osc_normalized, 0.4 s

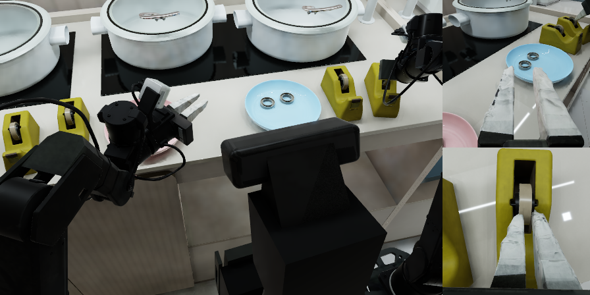R 447 -519 80, 63 -25 -73, -36 -93 0, 11. L 397 -4 171, 55 -84 -1, -84 -55 0, 17. Camera -124 101 658, 61 -18 -77, -28 -96 0

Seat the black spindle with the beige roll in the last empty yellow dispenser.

[-0.001, 0.001, -0.003, 0.000, 0.000, 0.000, 0.46, 0.000, 0.000, 0.000, 0.000, 0.000, 0.000, 0.65]
